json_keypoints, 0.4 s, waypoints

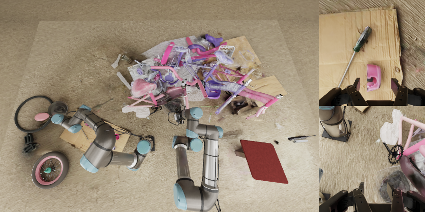R 249 -58 272, 9 26 -96, 97 17 14, 54. L 231 841 104, 0 0 -100, 87 -50 0, 70. Camera 94 113 1248, 25 -3 -97, -3 -100 2
{"right": {"points": [237.4, -89.0, 387.0, 212.6, -64.1, 266.5, 284.6, -51.3, 276.9]}, "left": {"points": [231.6, 841.6, 224.0, 270.3, 818.7, 104.1, 192.7, 863.6, 103.9]}}

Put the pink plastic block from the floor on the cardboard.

{"right": {"points": [237.7, -88.6, 387.6, 212.5, -64.1, 267.0, 284.7, -50.8, 277.4]}, "left": {"points": [231.5, 841.1, 234.7, 270.4, 818.8, 114.6, 192.5, 863.3, 114.7]}}
